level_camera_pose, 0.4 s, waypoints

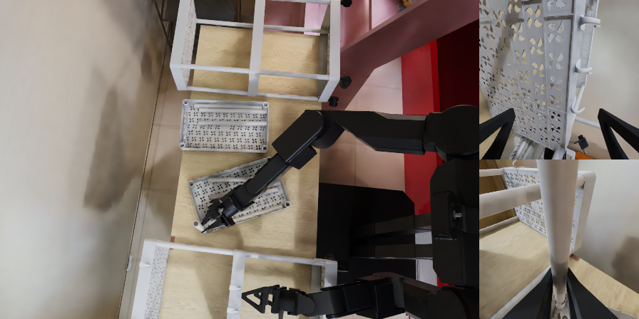R -116 1170 83, -78 28 -56, -59 0 81, 15. L 40 1095 -115, -92 38 10, -38 -92 3, 99. Camera 1285, 0 97 26, 100 0 0
R471792271422528444441500581015 L510774221408538510462408503099

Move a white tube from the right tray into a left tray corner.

R472797272423530444441500581000
